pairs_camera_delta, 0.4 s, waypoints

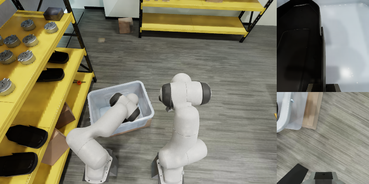R 315 138 1259, -2 55 84, 88 -38 27, 0. L -142 215 1563, -28 60 75, -23 -80 55, 5. Camera 1559, 2 -55 -84

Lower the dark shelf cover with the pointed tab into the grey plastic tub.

R: position x=+0 y=+0 z=+0 rotation rx=+0.0 ry=+0.1 rz=+0.0 grip=+1 | L: position x=-7 y=+38 z=+62 rotation rx=+0.3 ry=+0.0 rz=-0.8 grip=-5
